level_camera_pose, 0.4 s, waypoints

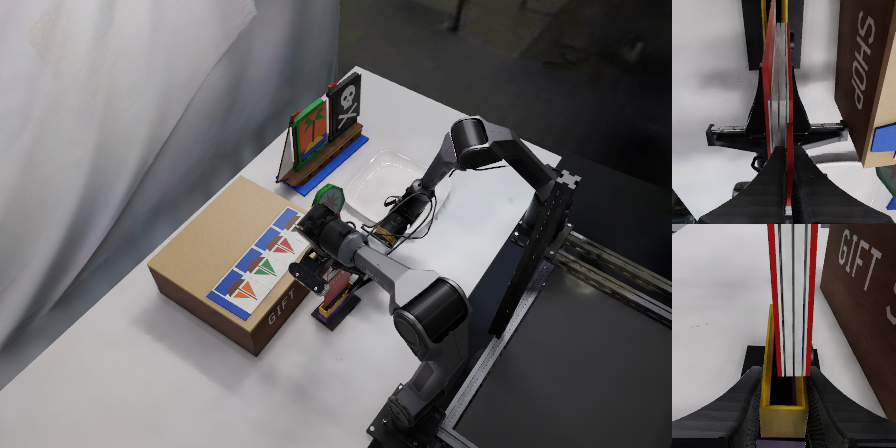R 24 1107 678, -62 27 -73, -77 -4 64, 21. L 6 967 654, 16 94 31, -76 -9 64, 3. Camera 1158, 0 79 61, 100 0 0
R506777420438527427423496564021 L501742414516594531424491564003

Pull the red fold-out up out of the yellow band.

R506777420437528427424496564011 L503739412514593533424489564000
